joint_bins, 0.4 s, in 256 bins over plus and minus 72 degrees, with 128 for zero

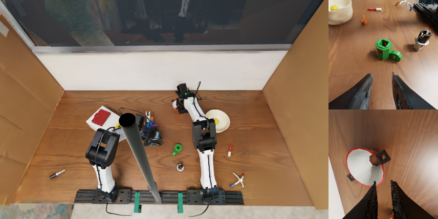R joints 12 132 114 -51 0 91, 527 -140 99, 35 7 -93, -91 -19 -36, 21. L joints -19 111 59 -21 61 72, 291 -5 88, -16 -87 -46, -98 18 0, 25. Camera -91 -44 1017, 55 2 -83, 1 -100 -1

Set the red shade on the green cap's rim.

128 134 132 134 128 128 57 128 128 128 128 128 128 67
